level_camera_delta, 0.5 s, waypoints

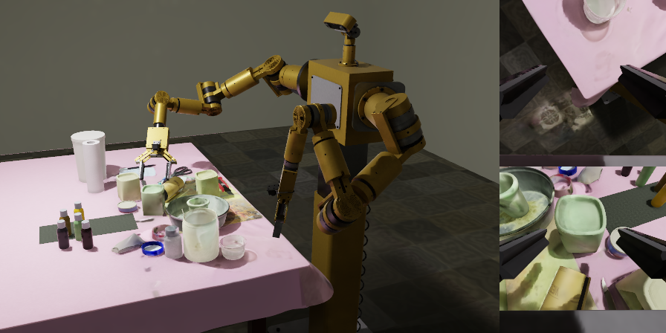R -369 752 1900, -1 71 -71, -100 0 2, 89. L 83 722 1441, -15 97 19, 13 -17 98, 91. Camera 861, 0 34 94, 100 0 0

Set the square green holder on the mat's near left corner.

R503530465499499500502 L501501497500500501500
